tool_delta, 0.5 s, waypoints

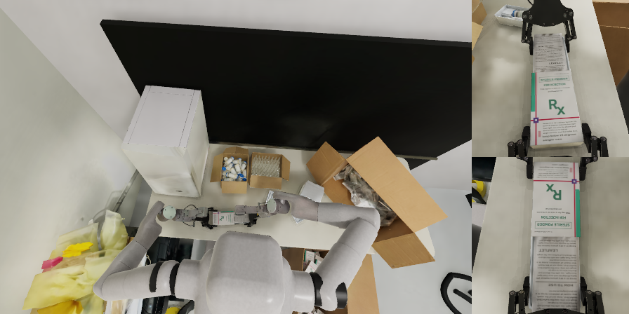R 74 1133 201, -49 87 -2, -5 0 100, 63. L -95 1138 195, 81 58 2, 3 0 -100, 70. Camera 1164, 1 90 44, 100 -2 0

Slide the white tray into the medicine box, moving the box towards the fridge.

R504500507499502501490 L500500500500500500487
